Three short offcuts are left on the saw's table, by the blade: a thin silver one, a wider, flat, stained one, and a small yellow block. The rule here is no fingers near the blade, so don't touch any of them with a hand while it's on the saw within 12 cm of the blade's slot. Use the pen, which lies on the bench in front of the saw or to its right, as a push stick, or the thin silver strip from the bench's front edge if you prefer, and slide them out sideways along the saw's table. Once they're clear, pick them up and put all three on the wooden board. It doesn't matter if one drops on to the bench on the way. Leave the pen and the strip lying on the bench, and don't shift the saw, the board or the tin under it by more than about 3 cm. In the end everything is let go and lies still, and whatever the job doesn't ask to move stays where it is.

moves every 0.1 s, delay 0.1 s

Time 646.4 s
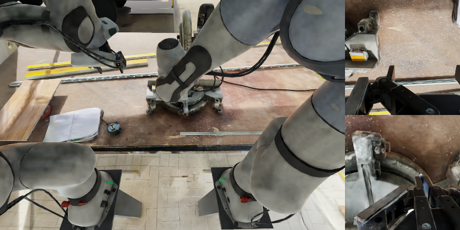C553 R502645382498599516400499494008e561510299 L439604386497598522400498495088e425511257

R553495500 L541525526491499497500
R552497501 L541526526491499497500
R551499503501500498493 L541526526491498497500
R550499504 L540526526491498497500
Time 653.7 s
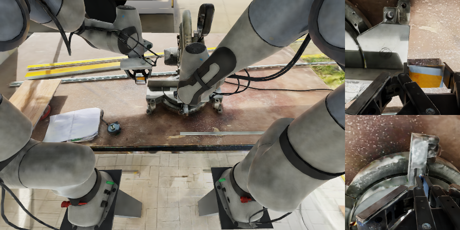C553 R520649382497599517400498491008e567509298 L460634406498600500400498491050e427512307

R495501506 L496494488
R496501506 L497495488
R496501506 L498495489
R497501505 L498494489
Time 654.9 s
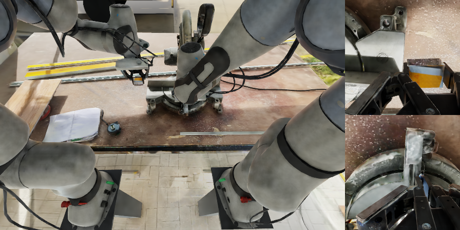C553 R518650384499599517400500492008e564510299 L458632403500600500400500491050e426511302

R502499498 L502503503
R502499498 L501503503
R502499499 L501503502
R501499499 L501503502
R501499499 L501503502
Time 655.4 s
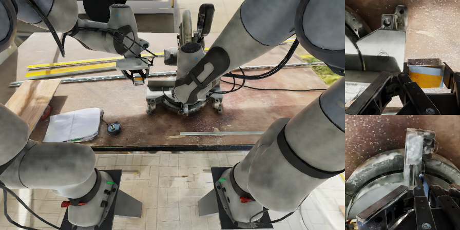C553 R518650384499599516400500492008e564510299 L458632403500600500400500491050e426511303

R501499499 L501502502
R501499499 L501500502
L501499502
L501498502
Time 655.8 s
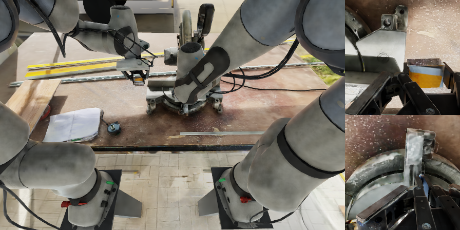C553 R518650384499599516400500492008e564510299 L458633403500600500400500491050e426511303

L501498502
L501498502
hold
hold
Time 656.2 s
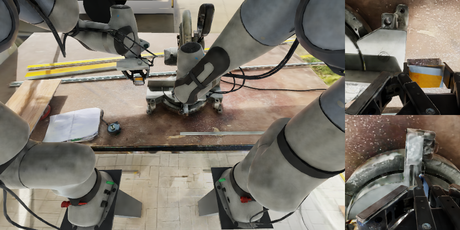C553 R518650384499599516400500492008e565510299 L459633404500600500400500491050e426511303

hold
hold
hold
hold
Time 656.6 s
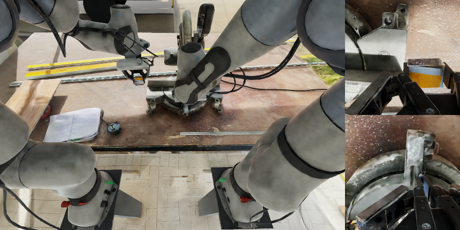C553 R518650383499599516400500492008e565510299 L459633404500600500400500491050e426511303

hold
hold
hold
hold
R493500500 L486500498
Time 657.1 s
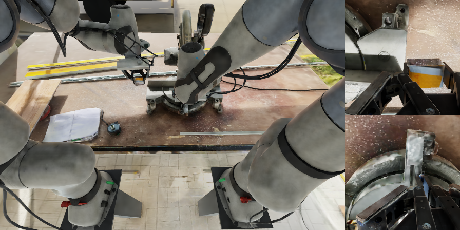C553 R518649383498599516400500492008e565509299 L459633404500600500400500491050e426511304

R485500500500501500493 L473500497
R478500500500502500493 L460500496
R471500500500503500493 L451500493
R466501501 L447500490
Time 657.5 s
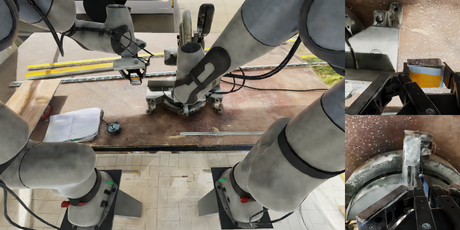C553 R516649383498599517400499493008e565509299 L451633405500600499400500491050e425511304

R464502502 L447498487
R465505503 L450496485
R464507505 L451495485
R464509505500501497493 L451494484
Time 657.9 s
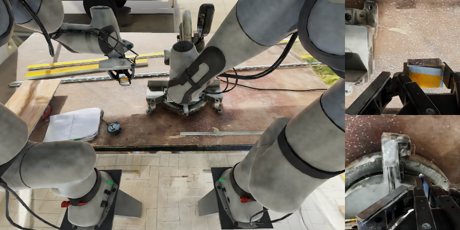C553 R508647382497599517400498494008e563510299 L435634404500600497400500490050e422511303

R464510506500501497493 L453495485
R464510505500501497493 L452495485
R464510505 L452496486503500500490
R465510505 L453496487503500500490
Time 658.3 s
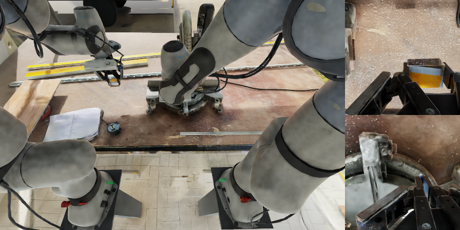C553 R500647382497598517400498493008e559511300 L421634403500600497400500490050e420510301

R467510505 L453496487503500500490
R469510505 L453496487503500500490
R471511504 L454496487503500500490
R477511504 L454497487503501500490
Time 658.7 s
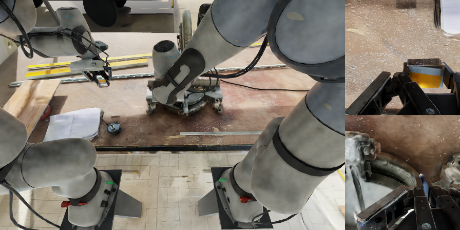C553 R493647382497598517400499493008e555512301 L406634401500600497401500489050e418510300

R483511504 L453497487503501500490
R487510504 L455497488503501500490
R490510503 L454497489503501501490
R490509503 L454497491503501501490
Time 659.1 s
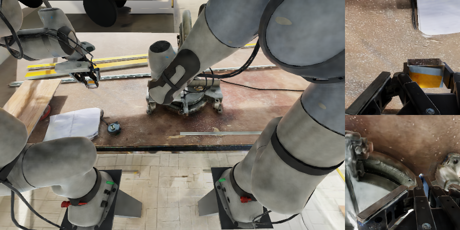C553 R491647382498598517400499493008e553512302 L394634399500600497401500489050e416510300

R490509503 L455497493503501501490
R490508503 L454498495503501501490
R492507502 L453498496503501501490
R496505502 L451500497
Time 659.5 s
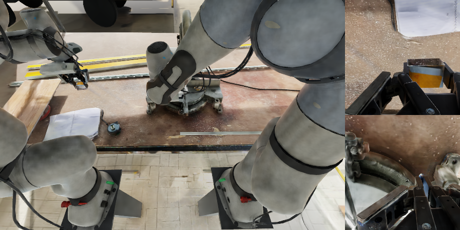C553 R489649383499599517400500494008e551513303 L379633396500600498401500488050e413510299

L449502499
R502499500 L450503500
R503498499 L450504500
R503497498 L450504500
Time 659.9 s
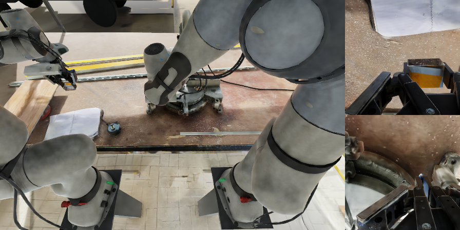C553 R488650383500599517400501494008e549514304 L364633395500600499401500488050e410511301

R503497498 L452503500501500500490
R503497498 L452503500
R503498498 L452502500
R503498498 L453502499
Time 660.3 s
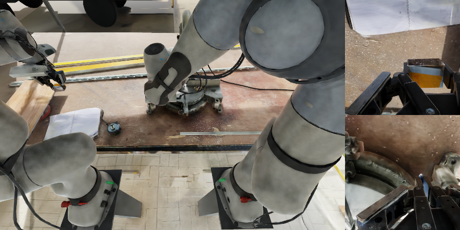C553 R488650383500599517400501494008e549514304 L351633394499600499401499488050e407512304

R503497498 L452502498
R503498498 L451502498
R503498498 L452502498
R503498499 L452502498
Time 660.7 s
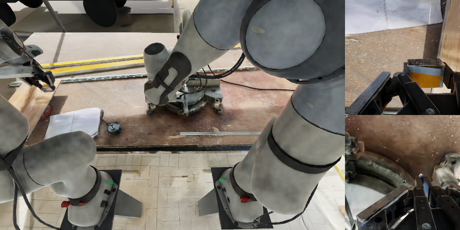C553 R488650383500599517400501495008e549514304 L336634393499600499401499487050e402515309

R502499499 L452502498
L451503498
L451504498500500500490
L452510499
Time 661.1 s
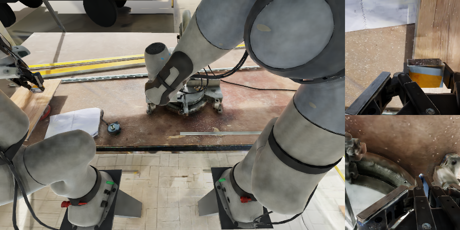C553 R489650382499599516400500495008e550514303 L322634391499600500401499487050e396518313

L454516499
L462526500
L470534500
L480532501
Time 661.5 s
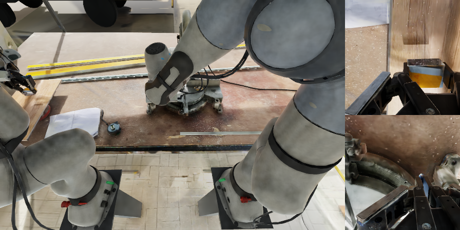C553 R489650382499599516400500495008e550513303 L311640390500600499401500487050e390523317

L486527503
L490520504
L492515504
L493509503
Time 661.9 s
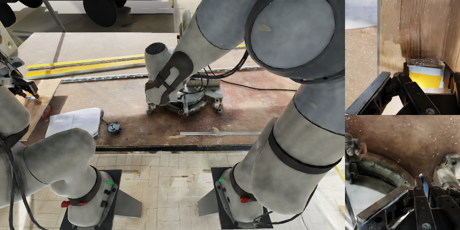C553 R489650382499599516400500495008e550513303 L309648390501600498401501487050e387527321

L494504502
L494501502502501501522
L494499502502501501522
L494499502502501501522
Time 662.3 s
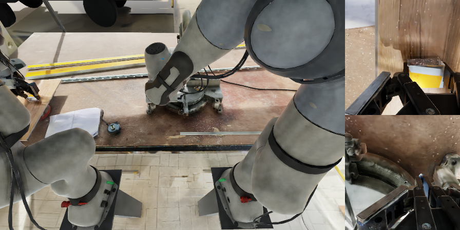C553 R489650382499599516400500495008e550513303 L309649391501600498401501486054e386528322

L495500501502501501517
L495500501
L497501500
L498501500
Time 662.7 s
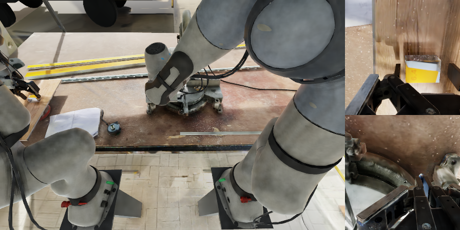C553 R489649383499599517400500495008e550513303 L308649391501600500401500487071e386528322

hold
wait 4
L501490500
L501481500
L502473500
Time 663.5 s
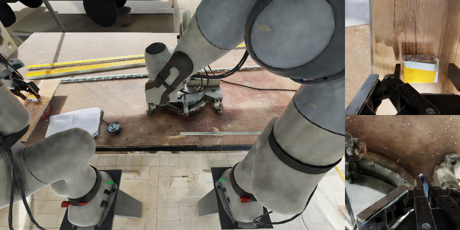C553 R489649383499599517400500494008e550513303 L307649391500600500401500487071e386527321

L504468498
L506468496
L507473495
L507477494
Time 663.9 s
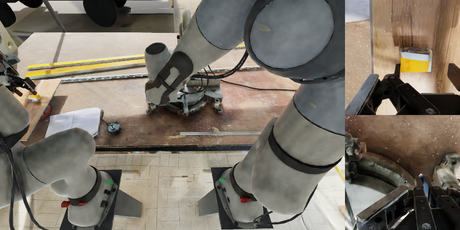C553 R489650383499599517400500494008e550514303 L306642392499600502401500487071e387526320

L507481494
L507483494
L506483494
L506482494
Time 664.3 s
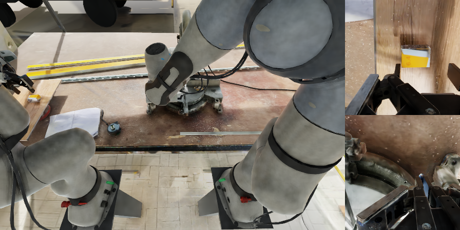C553 R489650383499599517400500494008e550514303 L306639392500600502401500487071e388525319

L506481494
L506484494
L506487493
L505490493
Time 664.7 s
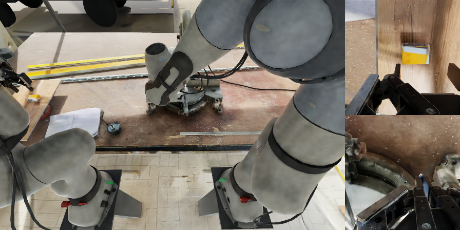C553 R489650383499599517400500494008e550514303 L306636393500600502401500487071e389524318

L505491493
L505492493
L505492493
L504492494
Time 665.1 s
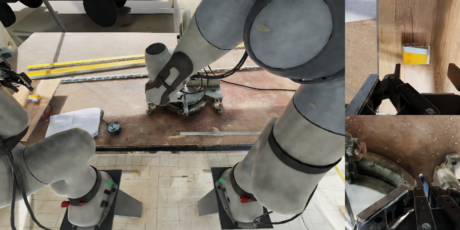C553 R489650383499599517400500494008e550514303 L307636392501600502401501487071e389524318

L502494495
L501496496
L500500497
L500502498
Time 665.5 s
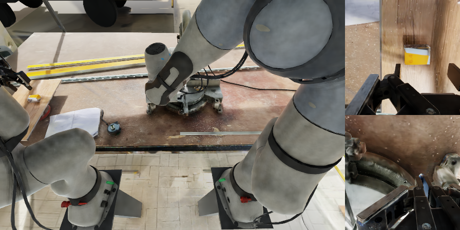C553 R489650383499599517400500494008e550514303 L307634391501600500401501488071e390523317

L501503499
L501503499
L501503499
L501502500
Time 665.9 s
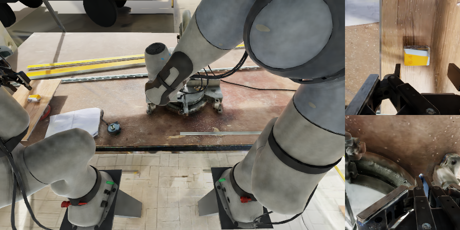C553 R489650383499599517400500494008e550514303 L307634391500600499401500487071e390523317

hold
hold
hold
hold
R502488500 L512500502501500501517
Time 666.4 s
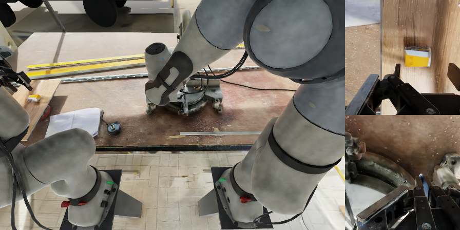C553 R489650383499599517400500494008e550513303 L308634391501600499401500487071e390523317

R503476500 L525500503501500501517
R517474499500501500493 L538499505501501501517
R531475496 L547497505501501500505
R543481494 L550496504
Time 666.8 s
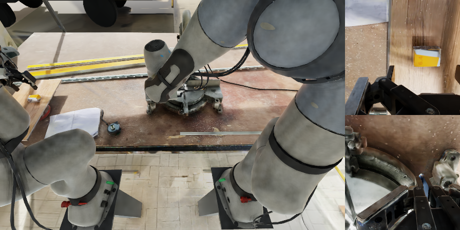C553 R489647385500598518400501494008e552513303 L314635392500600499401500487088e392521316

R551487490499502501493 L550495503
R554490487 L548495502501501501500
R553491487 L548496501
R543497486 L547496502
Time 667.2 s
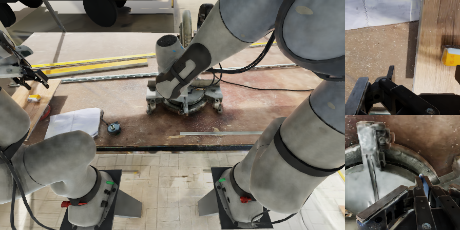C553 R504644386502598517400502497008e559511300 L330635394500600498401500488088e399517313

R534502486 L548496502
R520509486 L547496502502501500500
R511514486 L547496502
R505515488 L546495502
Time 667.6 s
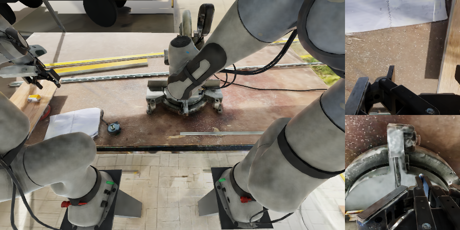C553 R512646384501599517400501497008e563510299 L345635396500600499401500489088e404514309

R503516491 L546495503501501501500
R503513494 L545495503
R502509495 L546495504
R498506496 L545495504502501500500
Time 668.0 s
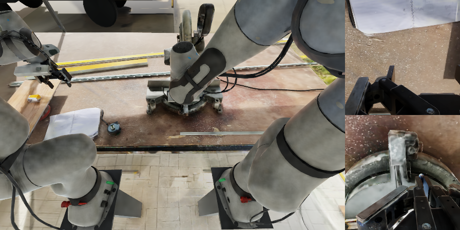C553 R513649383500599517400501496008e563510300 L359635397500600498400500490088e408512305

R495503496 L545495504
R491502496 L544495503
R487502496 L544495504502501501500
R484502496 L545495504
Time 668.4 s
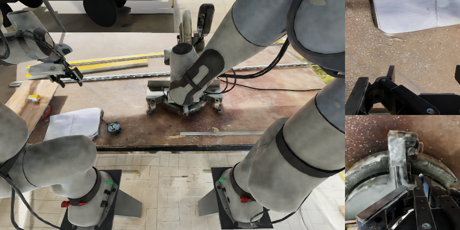C553 R512650383500598517400501496008e562510300 L371635398500600498400500491088e411511303

R482502496 L545495504
R481503496 L545495504
R480503496499503501493 L544494505502501500500
R480503496498504501493 L543494505
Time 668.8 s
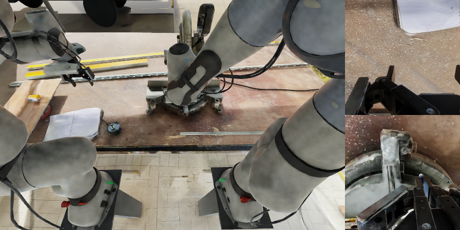C553 R509650383500598518400501493008e560511301 L388635399500600499400500492088e415510301

R480503495498504501493 L543494505
R480503495498504501493 L544495505
R480502494498504501493 L545495506501501500500
R481502493497504501493 L545495506
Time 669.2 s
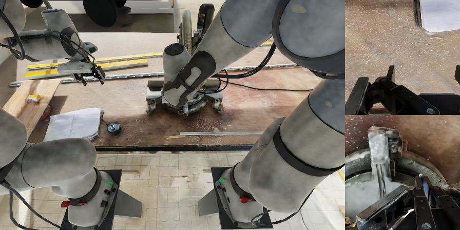C553 R505650384500598519400502493008e558511302 L401635401500600499400500493088e417510300

R481502493497505501493 L545495506
R481502493497505501493 L544495506
R481502493497505501493 L544495506
R481502493497504501493 L544495506502501500500
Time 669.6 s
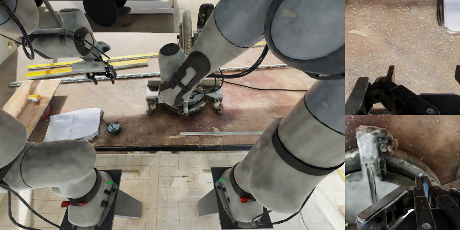C553 R501650384500598519400502493008e556512302 L416635402500600499400500494088e420510300

R481502492498504501493 L543494507
R485502492498504502493 L530494506
R486502492497505501493 L526495507
R487501493497505501493 L522495508
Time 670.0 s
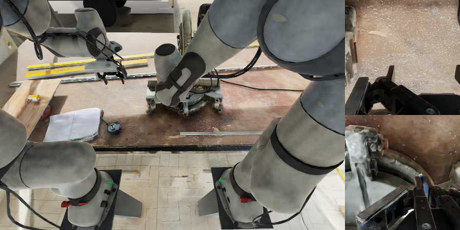C553 R497650384500598519400501493008e554512303 L427635402500600499400500495088e422510300

R487501493497505501493 L521495509
R487501493498505502493 L517495509
R486502492498504502493 L511495509
R484502492497504501493 L505495509
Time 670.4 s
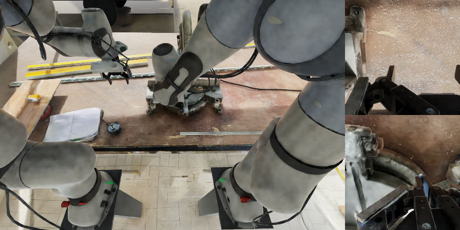C553 R496650384500598519400501493008e553513303 L433635402499600500400499495088e422510300

R486501492497504501493 L502495509
R485501493497505501493 L501495509
R485501493497505501493 L501496508
R486501492498505501493 L501498506
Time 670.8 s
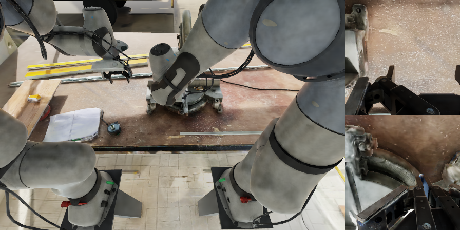C553 R493650384500598519400502493008e552513303 L433633403500600501400500495088e422510300

R486500492498504501493 L500501503
R486500492497504501493 L499502501
R487500492497504501493 L499503500
R489500493497505501493 L499503500
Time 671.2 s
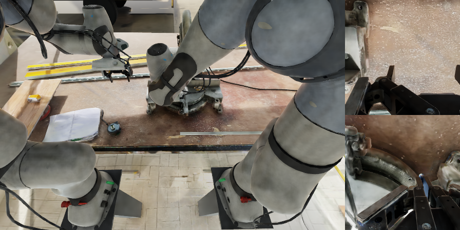C553 R490650384500598519400501493008e550513304 L433633404500600501400500495088e423510300

R491501492497505501493 L499502500
R493501492497505501493
R494501491497504502493
R494501491497504502493
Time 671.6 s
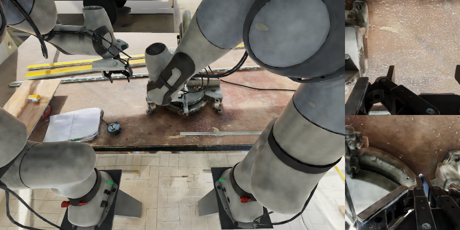C553 R490650384500598518400501494008e550514304 L433633405500600501400500495088e422510300

R495501493498503501493
R497500495
R499500498
hold
